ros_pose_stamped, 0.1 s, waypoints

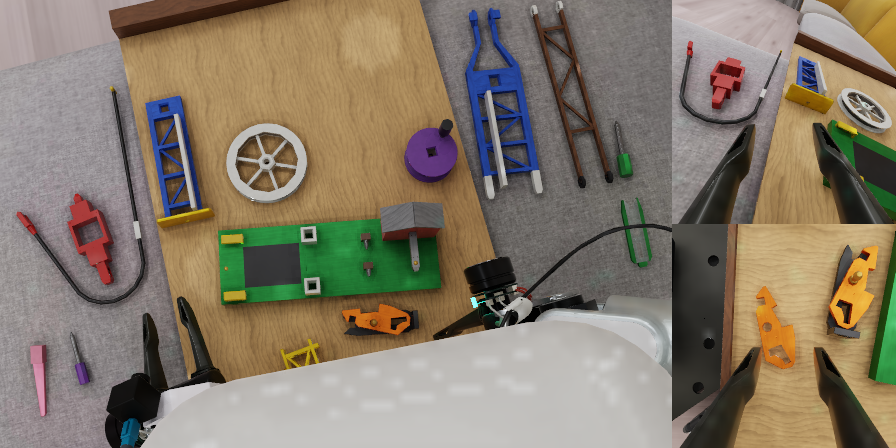R 155 -98 49, -2 52 -85, 100 8 3, 34. L 248 174 53, 97 9 -22, 17 -91 37, 38. Camera 163 17 781, 19 -4 -98, -20 -98 0
right_pose: {position: {x: 0.1549, y: -0.0977, z: 0.0488}, orientation: {x: -0.651, y: -0.709, z: -0.192, w: 0.189}}
right_gripper: {position: 0.0341}
left_pose: {position: {x: 0.2482, y: 0.1737, z: 0.0532}, orientation: {x: 0.759, y: 0.186, z: 0.617, w: 0.091}}
left_gripper: {position: 0.0376}

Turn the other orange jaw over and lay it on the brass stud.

right_pose: {position: {x: 0.1514, y: -0.1082, z: 0.0388}, orientation: {x: -0.618, y: -0.743, z: -0.166, w: 0.198}}
right_gripper: {position: 0.0344}
